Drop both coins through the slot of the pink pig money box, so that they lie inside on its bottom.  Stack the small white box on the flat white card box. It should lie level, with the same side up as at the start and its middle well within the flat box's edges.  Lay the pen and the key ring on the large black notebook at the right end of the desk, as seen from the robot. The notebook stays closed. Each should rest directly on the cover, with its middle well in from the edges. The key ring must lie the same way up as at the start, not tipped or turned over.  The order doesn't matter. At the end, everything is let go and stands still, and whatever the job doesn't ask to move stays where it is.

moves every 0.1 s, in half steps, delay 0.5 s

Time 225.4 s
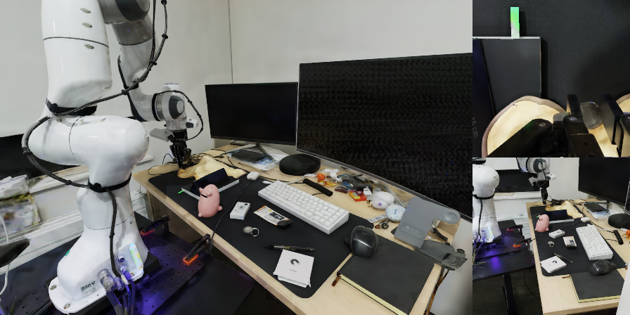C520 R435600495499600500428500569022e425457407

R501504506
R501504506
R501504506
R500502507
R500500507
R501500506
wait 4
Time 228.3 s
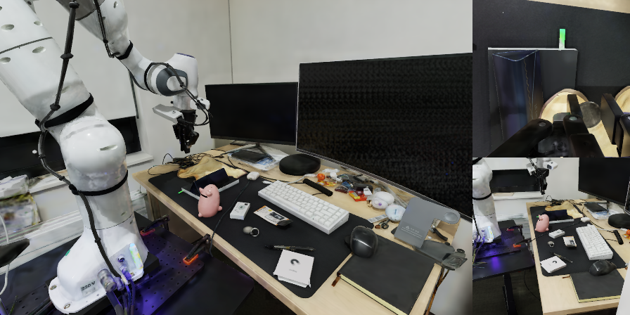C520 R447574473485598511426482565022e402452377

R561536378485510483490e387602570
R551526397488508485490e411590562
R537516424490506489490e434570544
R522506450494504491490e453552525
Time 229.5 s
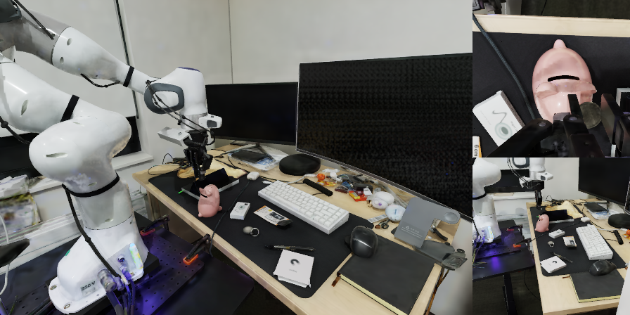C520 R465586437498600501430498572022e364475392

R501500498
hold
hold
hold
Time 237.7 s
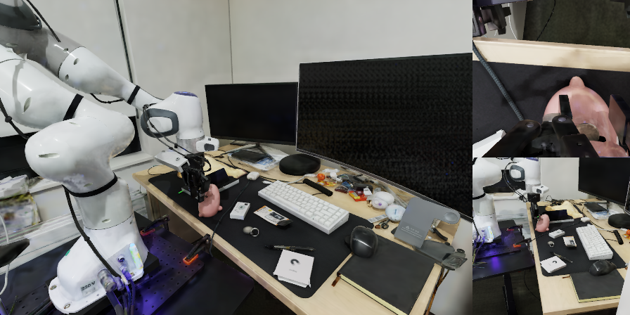C520 R463603429499600500427499569033e365476399

R512498510
R512498510
R507500507
R503500502e497510512
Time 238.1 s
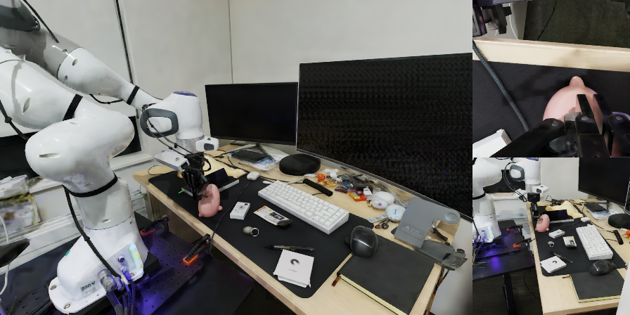C520 R463603429500600500427500569008e364477399

R498498499e491512504
R496496495
R495480492
R495466492
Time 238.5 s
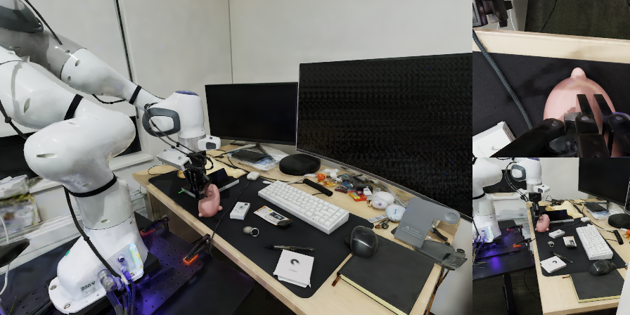C520 R465602431500600500427500569008e365478401

R499442497
R503426499
R506424506497502498540
R510430511497502498540e469528482
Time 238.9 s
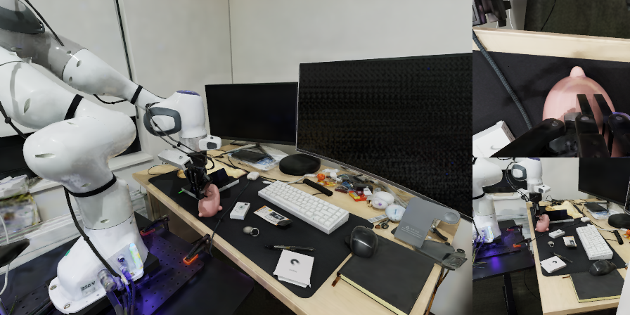C520 R465602431499600500427499569008e364479402

R510448511497504498540e478524493
R509462508497504498540
R507476500496504500532
R503484495497506501523
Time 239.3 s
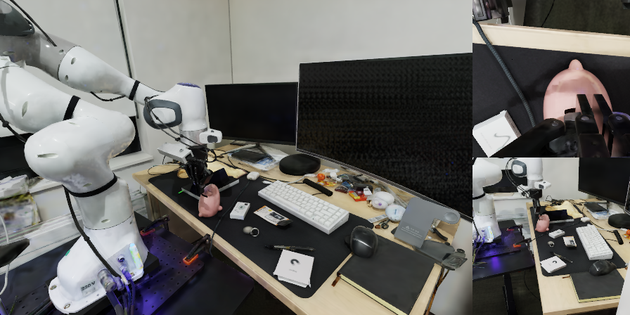C520 R465595432499600501426498568010e361481400

R502488494497506501513
R500490493499506502500
R500492493
R500492493
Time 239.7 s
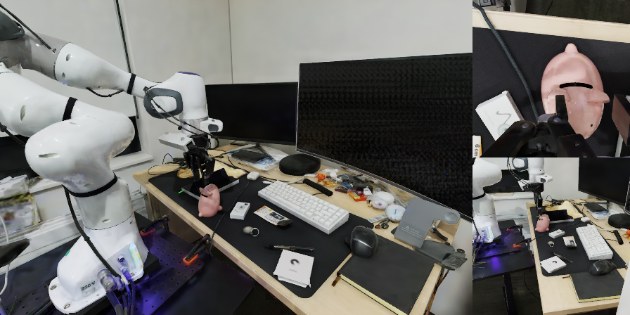C520 R467588434500600501426500567051e358485399

R499494494
R498496496
hold
hold
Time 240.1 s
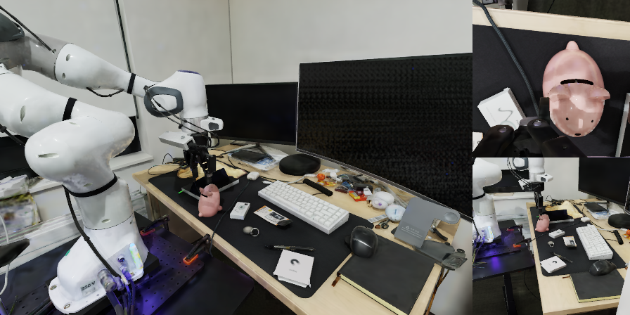C520 R467588434500600501426500567064e357485399

R496502502
R496502502
R496502502
R496502502
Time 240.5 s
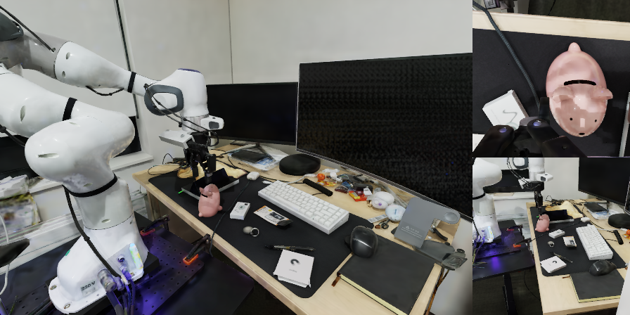C520 R468587433500600500428500569064e357485399

R496502502
hold
hold
hold
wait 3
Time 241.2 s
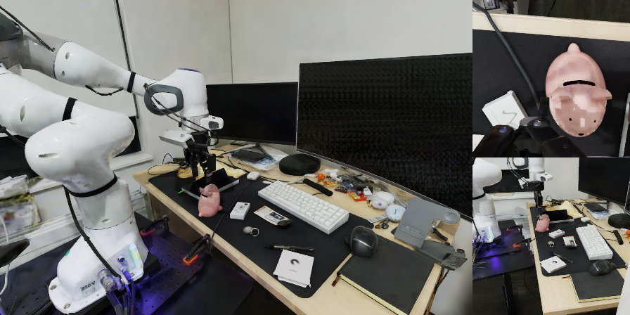C520 R467587434500600500428500569064e357485399

hold
R503496502e504494498
R505488508501494498500e513476487
R508474517504490498500e529450469
R514462530508484498500e554420449
R522456540512478500500e583392432
R531460544515476502500e619370424
R543472544516474505500e654362422
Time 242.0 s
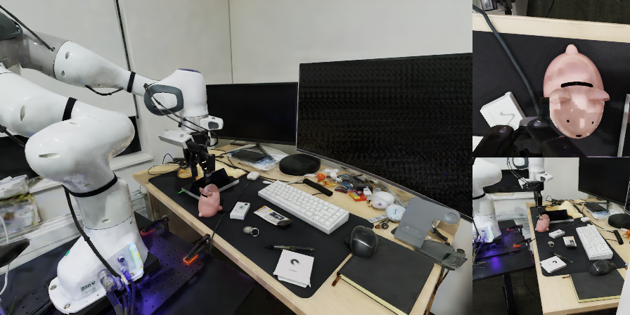C520 R467587434499600500427500569064e358484398

R558492539515474507500e687362429
R568516534512474508500e715376445
R578546526507474507500e734396464
R582574517503476507500e743420487
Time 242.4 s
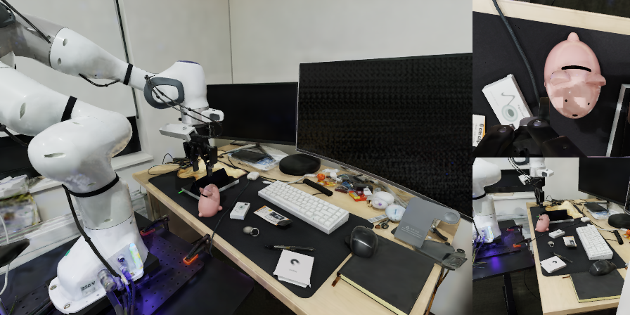C520 R469580436502600502422500562064e363476391

R583598508498476506500e740448510
R578614500497478505500e727472531
R572622491493478503500e705494547
R565618484493480500500e675510557
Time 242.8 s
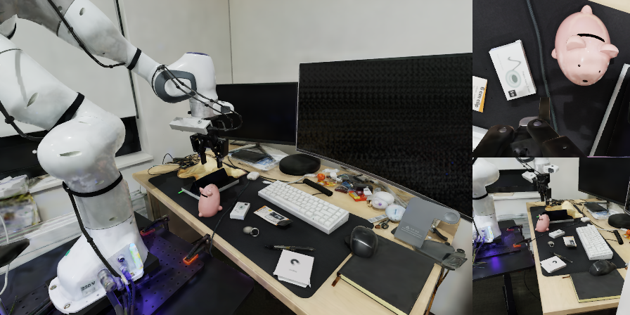C520 R478577439502600507414498551064e384459381

R554606482491480499500e642520557
R545584486492484497500e607522552
R535556494495488497500e571518538
R526528504498492496500e540512523
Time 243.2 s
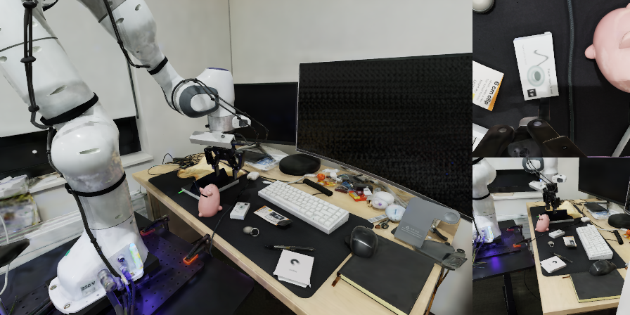C520 R490591436499600505408497539064e417451380

R519508512500496496500
R513496513
R511492512503498495500
R511492509
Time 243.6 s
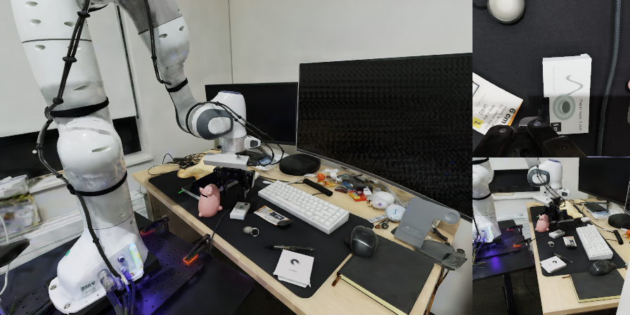C520 R495605432498600500405498532064e435452386

R511492509
R507492507
R504494505
R503496502
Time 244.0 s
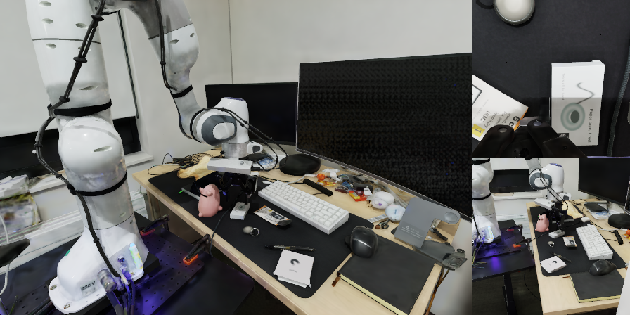C520 R497608431498600498405498530064e439454388

R500496500
hold
hold
hold
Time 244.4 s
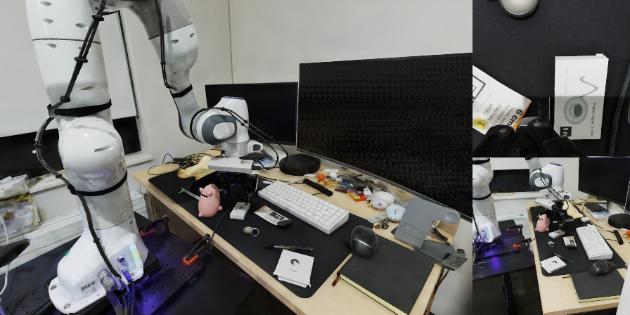C520 R498608432499600499404500530064e439454388

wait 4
R497500498
R497500498
R497514498
R498526499
R500544500
R503560502
R505566503
R505564503
R507554504
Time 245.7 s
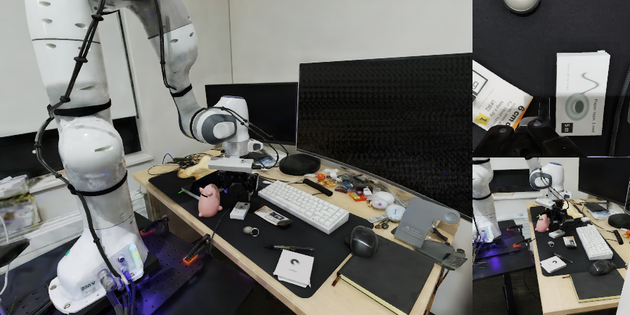C520 R498607433500600499404500529064e439454389

R509542508
R511532509
R512526510
R512522510
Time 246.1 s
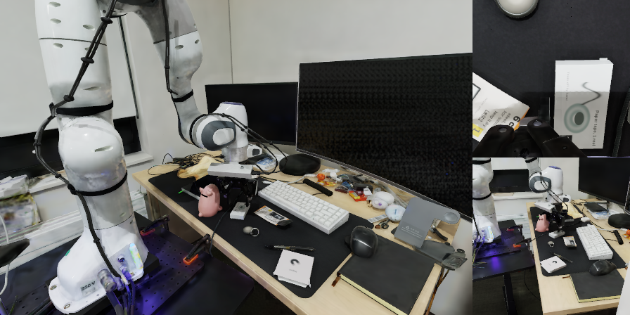C520 R497613432500600499404500528064e443455391

R511518509
R511516509
R511514509
R511514509
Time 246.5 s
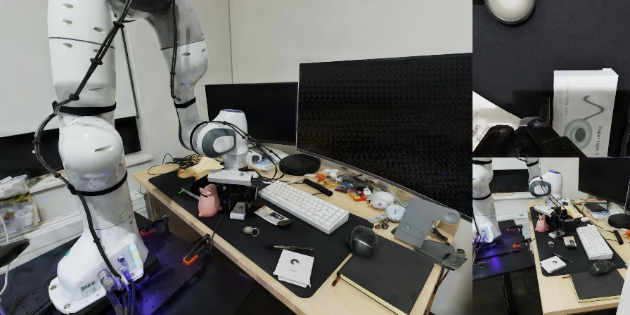C520 R497617432500600499404500528064e447457394

R509514508
R507514507
R507512504
R503506502
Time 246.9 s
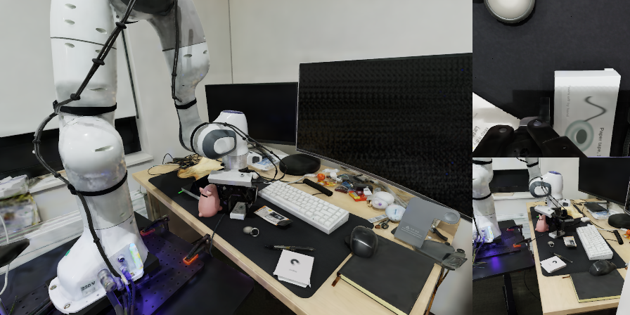C520 R497618432500600499404500528064e449458395

hold
hold
R498496499
R498496499
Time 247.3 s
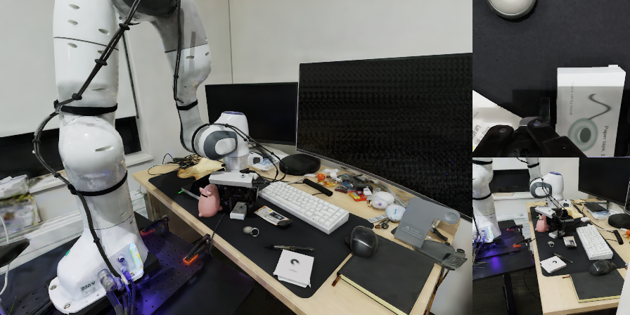C520 R498619433500600499404500529064e450459395

R498496499
R498496499
R498496499
R498496499
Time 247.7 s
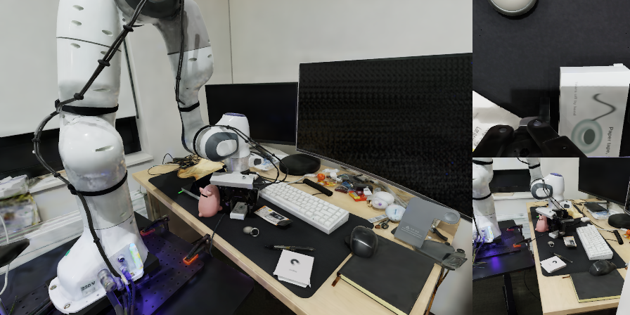C520 R498620433500600499404500529064e451459396

R498496499
R498496499
R498496499500500500474
R498496499500500500474
R497496498500500500478
R497498498500500500489
R495484497500500500460
R497470498500500500460
R505438482500502500460
R510410466
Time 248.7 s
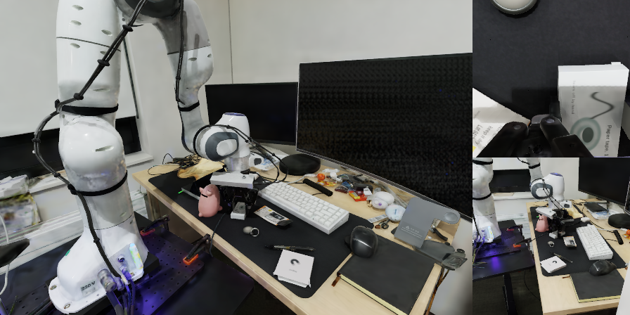C520 R499620433500600500404500529049e451459396

R533402419498504503490
R552404377500506504490
R568428342500506504490
R573452326501506503490
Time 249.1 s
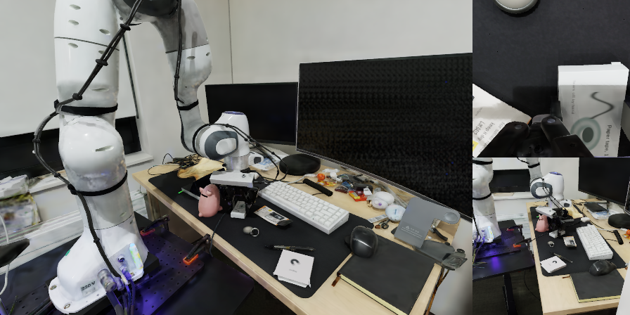C520 R499618433501600500404501529048e449458395

R574476324501504506490
R574492329501504506490
R576506333501504506490
R583514337501504506490
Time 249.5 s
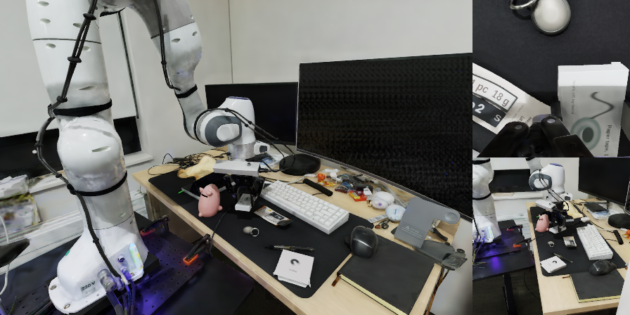C520 R507604420501600499406502533048e439453385

R583534351500504507490
R581550362498502506490
R567566395497500508490
R554576423498498506490
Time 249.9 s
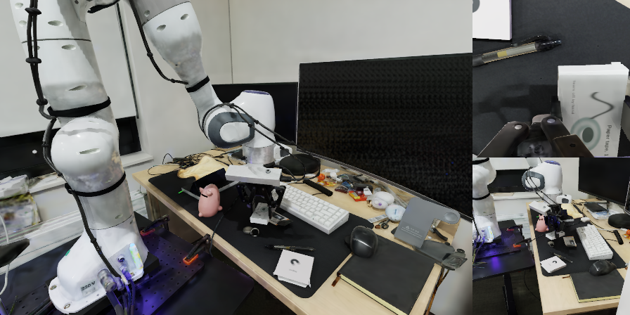C520 R516601397502600500407502537048e437452378

R541576455
R532570475
R524558489
R522548495
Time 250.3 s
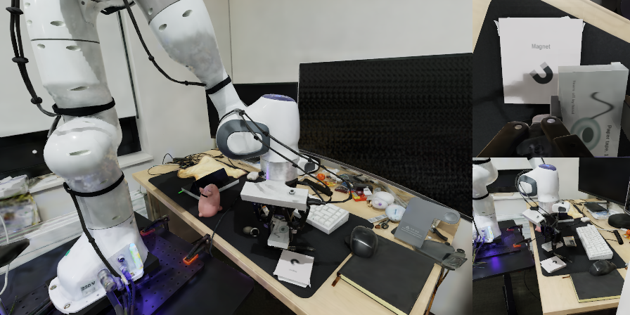C520 R526603375502600500408502540048e444454376

R518538497
R519530496
R518524495
R517518496
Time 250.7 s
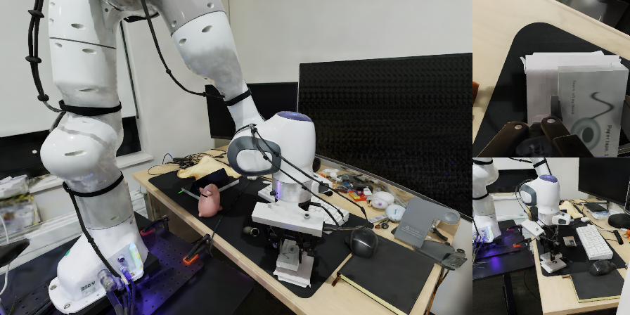C520 R530612367500600499409500540048e455458378

R517516496
R517516496
R515516498
R512514496
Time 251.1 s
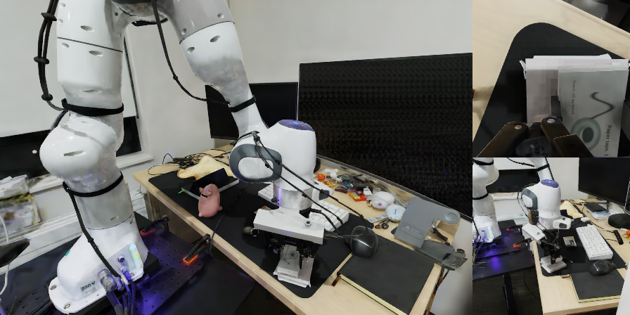C520 R530615367499600499408500540048e458460379

R509512496
R506506499
hold
hold
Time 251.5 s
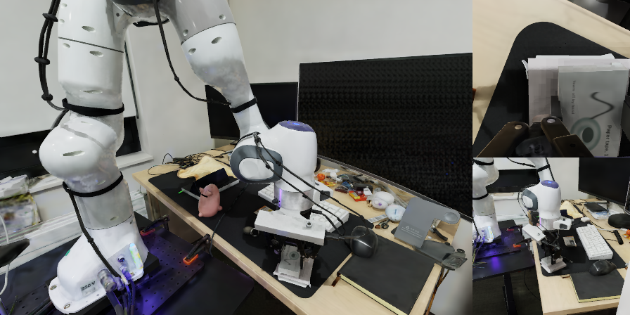C520 R531615367500600499408500540048e460461379

hold
hold
R497500501500500500514
R497500501500502500513
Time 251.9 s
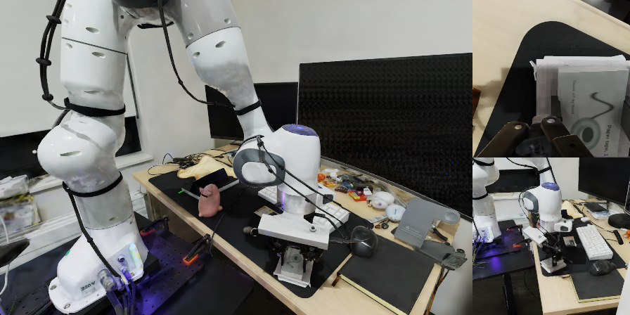C520 R532617367500600500408500539048e461462378

R497500501500502500513
R500500500500500500506
hold
hold
hold
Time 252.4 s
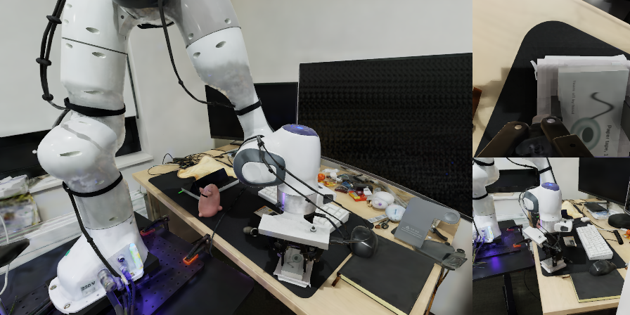C520 R532617367500600500408500539052e461462378

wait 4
R496482502
R495466504
R480438528500484500500
R461416551501470503500
R428416587500450504500
R402426613500436504500
R384448630501424503488
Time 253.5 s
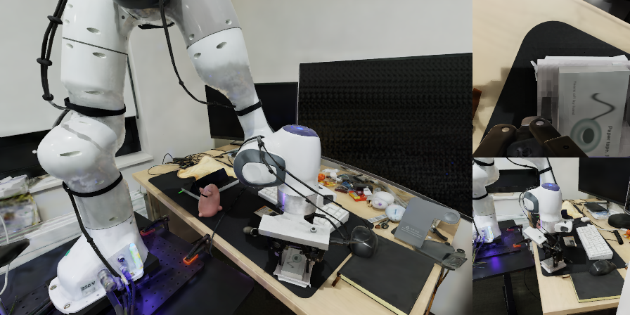C520 R533617367500600500408500539061e461461379

R375468636500418504488
R378484629500418504492
R387492618500422504500
R405500596499432502500
